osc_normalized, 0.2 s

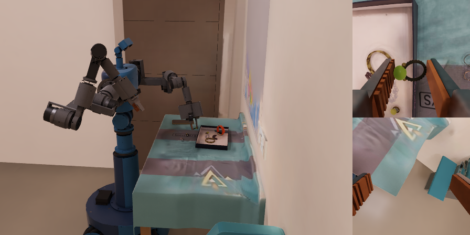R 217 -487 382, 57 0 -82, 48 -81 33, 68. L 446 6 104, 25 -15 -96, -96 7 -26, 26. Camera 517 -1776 818, -10 93 -34, 99 10 0

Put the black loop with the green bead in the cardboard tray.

[0.000, 0.000, 0.000, 0.000, 0.000, 0.000, -1.00, 0.161, -0.067, -0.147, -0.082, -0.058, 0.002, 0.33]
